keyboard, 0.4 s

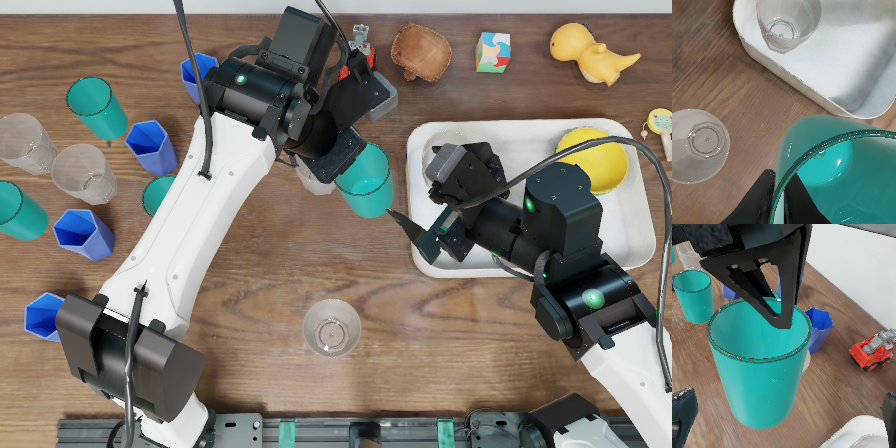R 104 622 261, -69 40 60, 59 -17 79, 91. L 23 654 319, 47 86 18, 58 -15 -80, 6. Camera 906, 1 95 32, 100 -1 0

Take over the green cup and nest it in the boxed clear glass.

R> a5 r8 s6 i1 e1 j1 L> d2 r2 w2 k1 q2 l1 x6
